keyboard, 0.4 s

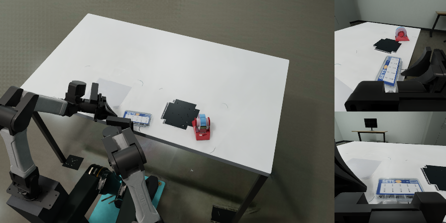R -171 1038 700, 16 22 96, 99 -1 -16, 33. L -231 1009 737, 93 35 7, 8 -1 -100, 1. Camera 1049, 0 80 60, 100 0 0

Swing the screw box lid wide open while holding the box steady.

R> x13
